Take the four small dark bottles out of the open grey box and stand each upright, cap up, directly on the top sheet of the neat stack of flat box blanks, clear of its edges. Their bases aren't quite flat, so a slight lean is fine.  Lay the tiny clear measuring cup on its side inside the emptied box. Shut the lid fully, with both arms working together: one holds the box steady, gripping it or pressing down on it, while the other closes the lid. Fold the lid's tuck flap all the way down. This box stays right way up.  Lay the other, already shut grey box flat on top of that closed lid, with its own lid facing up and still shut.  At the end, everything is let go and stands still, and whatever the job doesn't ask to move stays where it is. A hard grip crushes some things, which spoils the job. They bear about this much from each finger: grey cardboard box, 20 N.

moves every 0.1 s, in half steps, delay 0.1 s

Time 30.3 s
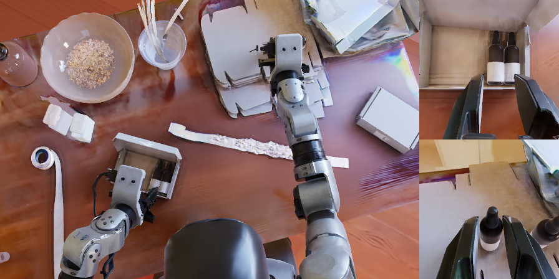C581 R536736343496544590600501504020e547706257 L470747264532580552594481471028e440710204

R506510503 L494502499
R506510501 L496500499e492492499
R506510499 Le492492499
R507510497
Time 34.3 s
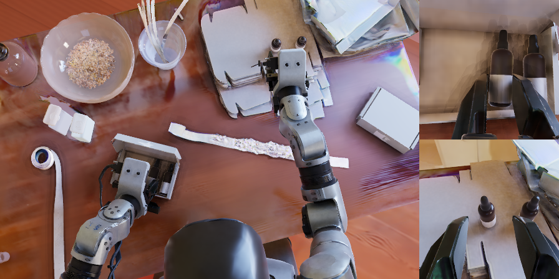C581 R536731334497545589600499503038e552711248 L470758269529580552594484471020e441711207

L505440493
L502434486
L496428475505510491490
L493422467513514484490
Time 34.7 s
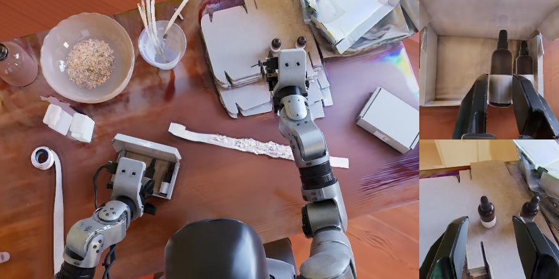C581 R536731334497545589600499503038e552711248 L469749268530580552594484471020e440709207

L496416485525522480490
L504410515540526476490
L503418535549528485490
L504426539554526494490
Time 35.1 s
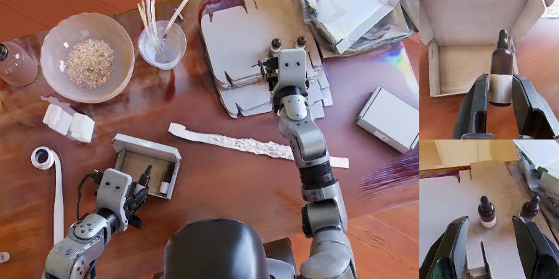C581 R536731334497545589600499503038e552711248 L468735266547566559587478455020e436702199

L512436540554524502490
L516444541554522506490
R487506480505494507500 L524452540553522510490
R472512459508490515500 L527458537550520514490
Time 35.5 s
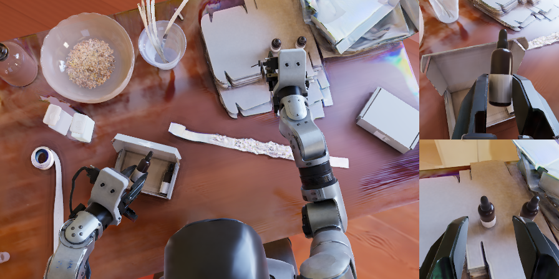C581 R536731333497545589600499503038e552712247 L470726272553549569581495442020e437701196

R447504427517480531500 L531460537550516518490
R425490409524474544500 L535462538550514520490
R422472403526468553500 L541462539549514524490
R421454409530466557500 L544464539547514525490
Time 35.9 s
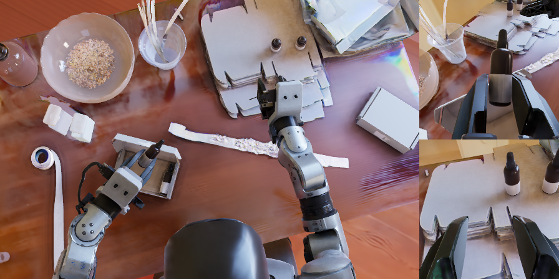C581 R528735317477536591596522516038e553717231 L475719280556532577573525437020e438705200

R428442414525466559500 L551464538544514527490
R434438419523466560500 L555466539544512529490
R441428426519466560500 L561466538542514531490
R446426431515464559500 L567466539539514532490
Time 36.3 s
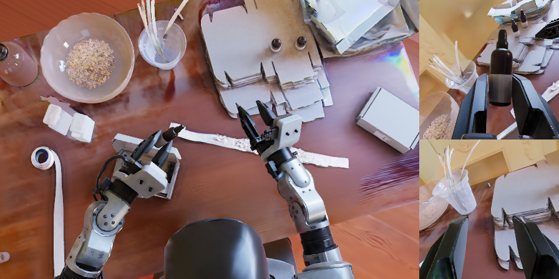C581 R519727304454515588581546535038e554717219 L483712287557521579563551441020e438708208

R451414440511464560500 L573466538535516534490
R456408447507462560500 L575468538533516534490
R464410460504466553500 L562476530524514526490
R472414471503470549500e495504509 L549486522517512521490
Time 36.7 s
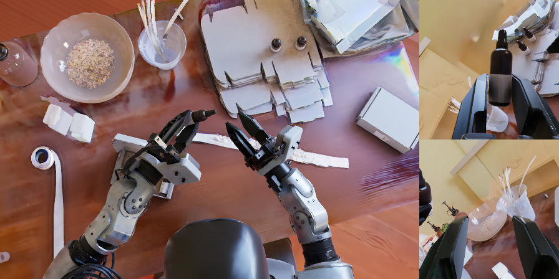C581 R510711294435487574548568555038e554717215 L497704296562513577543576452020e439709223

R480430485500476536500e490504513 L527496510508506511490
R487446492500482526500 L512496504503502505490
R495472493500490514500 L504496501
R497488493499496508500 L504492503
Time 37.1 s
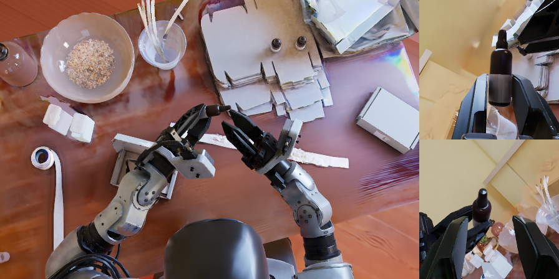C581 R508701293430475567531574560038e553718217 L500704297563515576538579452020e440709228

R499498494 L504490501
R497500493 L504490501
R497500493 L502492500
R499500494 L502494500
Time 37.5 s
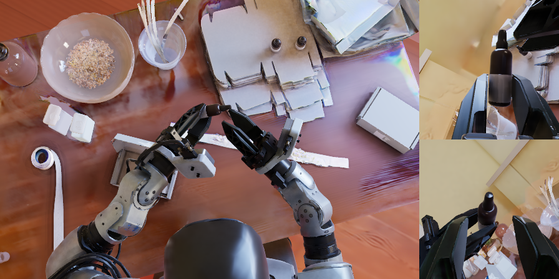C581 R508700293431474567529575560038e553718218 L500704297564515576538579453020e440709229

R497500495 L502496500
R496500497
hold
hold
